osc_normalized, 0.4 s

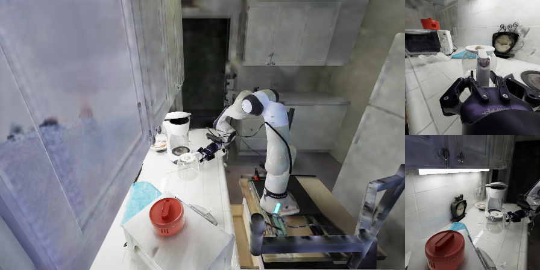R 442 -234 283, 75 63 -21, 65 -76 0, 52. Camera 454 827 999, -3 -89 -45, -100 4 0

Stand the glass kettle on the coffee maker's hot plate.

[0.001, 0.002, 0.003, 0.000, 0.000, 0.000, -0.17]
